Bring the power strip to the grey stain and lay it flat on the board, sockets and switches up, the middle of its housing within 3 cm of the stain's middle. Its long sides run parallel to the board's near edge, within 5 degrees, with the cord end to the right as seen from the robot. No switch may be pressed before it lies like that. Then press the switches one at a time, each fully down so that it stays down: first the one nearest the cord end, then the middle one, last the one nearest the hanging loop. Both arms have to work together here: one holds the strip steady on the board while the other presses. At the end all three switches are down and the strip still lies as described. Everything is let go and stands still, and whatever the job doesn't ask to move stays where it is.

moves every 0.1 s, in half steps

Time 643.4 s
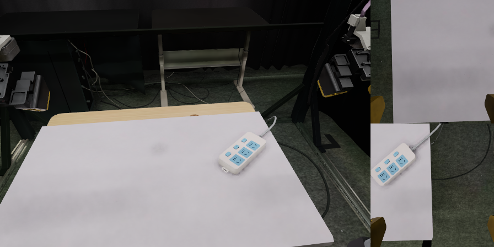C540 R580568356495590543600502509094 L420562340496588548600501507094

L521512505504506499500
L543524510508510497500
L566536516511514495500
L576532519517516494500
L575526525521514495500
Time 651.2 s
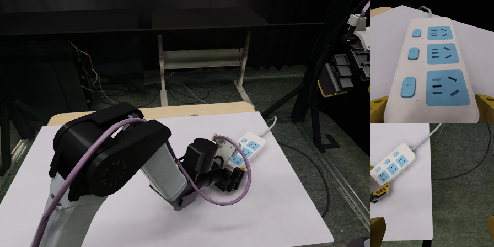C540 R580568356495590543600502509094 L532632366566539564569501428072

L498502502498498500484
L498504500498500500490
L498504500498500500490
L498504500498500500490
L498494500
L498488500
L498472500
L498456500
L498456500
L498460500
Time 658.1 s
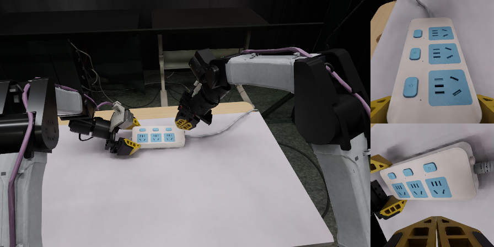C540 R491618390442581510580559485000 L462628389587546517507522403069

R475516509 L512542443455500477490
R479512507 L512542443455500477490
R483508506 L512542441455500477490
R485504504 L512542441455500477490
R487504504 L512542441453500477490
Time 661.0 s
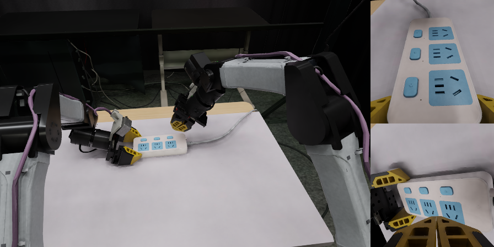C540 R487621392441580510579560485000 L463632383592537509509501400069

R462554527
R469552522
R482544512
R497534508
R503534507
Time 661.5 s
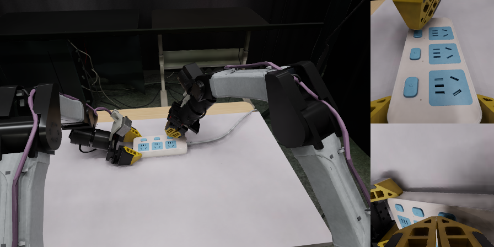C540 R483630394441580509579560486000 L463632383592537509509501400069

R512548502
R518558499
R523558497
R527562494497502493500
R532564490496504487500
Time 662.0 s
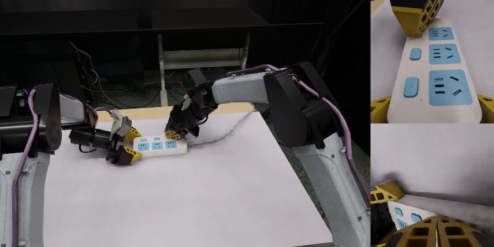C540 R482632395435575511574566489000 L463632383592538509509501400069

R534566489494504485500
R522524489493506481500
R509482491491506479500
R499464490491506479500
R483450490492504485500
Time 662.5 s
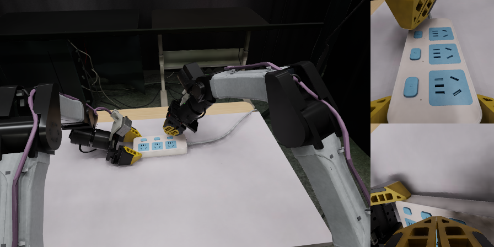C540 R480626396438577512576564488000 L463632383592538509509501400069

R466472483493504489500
R452502479492504489500
R464536481490504488500
R480554485492504489500
R503556492493506491500
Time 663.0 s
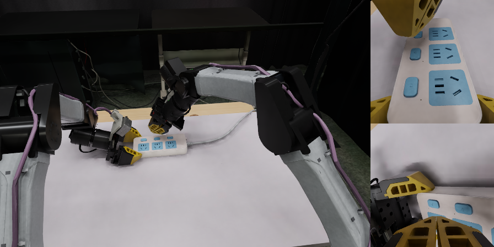C540 R471625392439579509578562488000 L463632383592538509509501400069

R510548501497506493500
R515552506499506494500
R515554508501504494500
R519560507501504496500
R525566506501504496500
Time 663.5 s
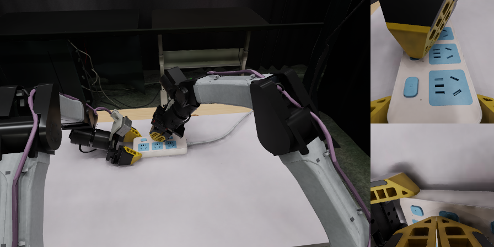C540 R471631391439579508578561487000 L463632383592538509509501400069

R527562506
R532562505501504492500
R535564499498504488500
R537566495494506483500
R527524496495506481500
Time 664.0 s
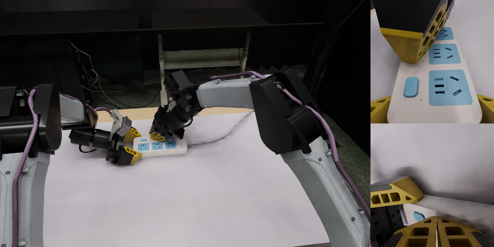C540 R470632393434574510573567490000 L463632383592538509509501400069

R512482498493506479500
R503464496493506479500
R488450496496506485500
R470474484494504487500
R455506477492502487500
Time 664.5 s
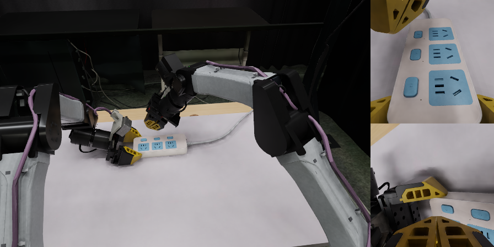C540 R466621395437577513576564489000 L463632383592538509509501400069

R464538481492502487500
R486558482490504486500
R508562489492506489500
R514552500495506491500
R516556504499506494500
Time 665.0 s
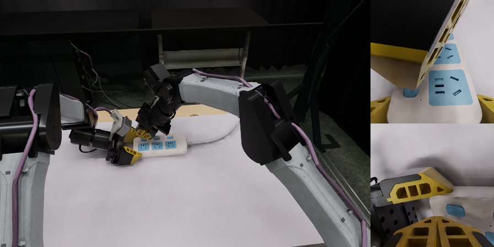C540 R461628390440580508579560487000 L463632383592538509509501400069

R515550508501506496500
R519554509503504496500
R521548511505504497500
R528554504503504494500
R534564501499506490500
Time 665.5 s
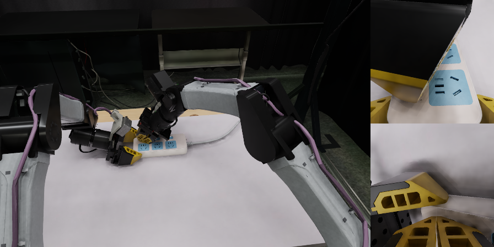C540 R460632391436576509575565489000 L463632383592538509509501400069

R536566499498506488500
R538566499494506483500
R526524500493506481500
R514484502493506479500
R526458500493506481500
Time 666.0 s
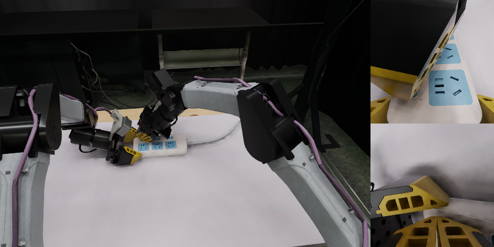C540 R460630392437577511576564488000 L463632383592537509509501400069

R541440498494506485500
R572452490494504487500
R586448490497504490500
R591432501505502497500
R571426510510500501500
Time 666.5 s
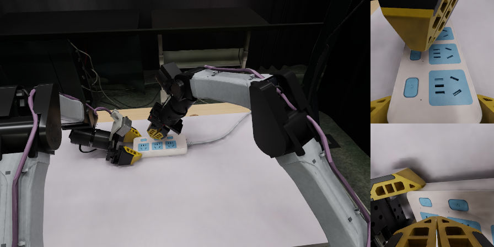C540 R472626391443582507580558482000 L463632383592537509509501400069

R553434508510498503500
R542452500508496501500
R540464491506496501500
R535464493506496501500
R531458496506496503500
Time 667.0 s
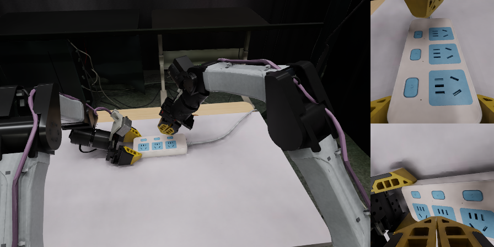C540 R479623391443582507580557482000 L463632383592537509509501400069

R528452504510496503500
R528454502508498503500
R529458498508498501500
R527460496506496501500
R523462497506496501500
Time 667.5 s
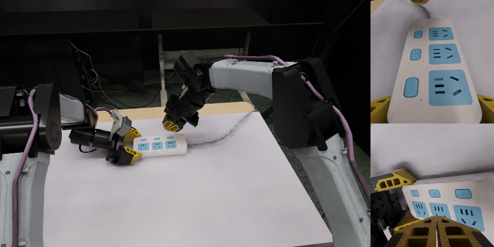C540 R482621392442581508580558483000 L463632383592537509509501400069

R519464497506496503500
R515466496506498503500
R511466495506498503500
R508464497508498503500
R508462499508498503500
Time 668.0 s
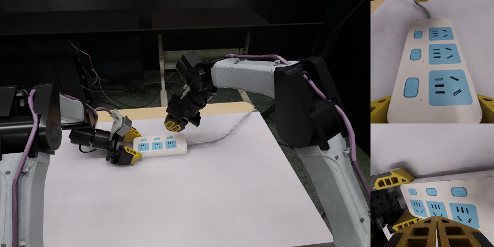C540 R483620391442581508580558483000 L463632383592537509509501400069

R508466499508498503500
R506476503
R504496501
R502510500
R500514498
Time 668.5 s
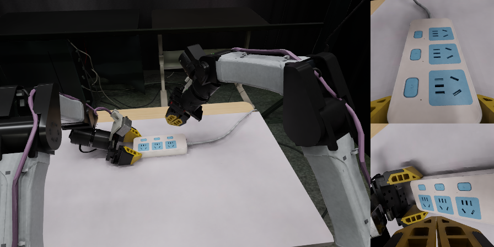C540 R484615391441580510579560486000 L463632383592537509509501400069

R500512498
R500510500
R498508500
R498506502
R498506502
R498506502
R498506502
R504500501498500498514 L498502500502500502514
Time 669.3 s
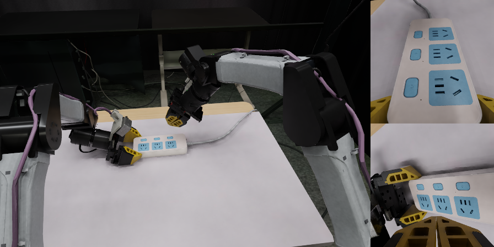C540 R484616391441580510579560486001 L463633383592538509509501400070

R508494501498500498510 L498502500502500502512
R516484500498500498525 L500500500502500500523
R524472499500500500517 L503486505503500494514
R532458501500500500534 L493478503501500494508
R538446499502500500525 L482470501
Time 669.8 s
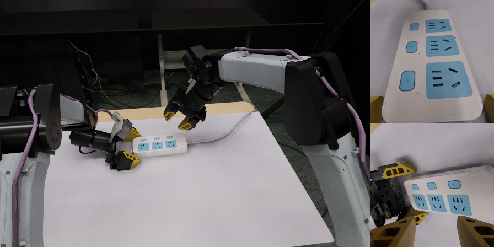C540 R488616391442581508580558484044 L463634382591541508508501400094

R537432495502500502537 L468456499
R531422494506500503524 L458442498501500492500
R523420493507498505513 L458432498501498490500
R517430492505498505520 L470426500504498486500
R515442494505498505520 L484426500504500484500
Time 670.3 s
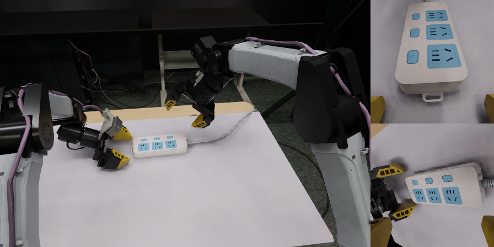C540 R493610391442581509580558484088 L454632381589546507508499400094

R513450494504498503511 L492426503505500482500
R513454494 L493428505506500483500
R511452495 L493434505505498482500
R509452495506498503500 L493440505505496482500
R509452495505500505500 L495442505505496482500
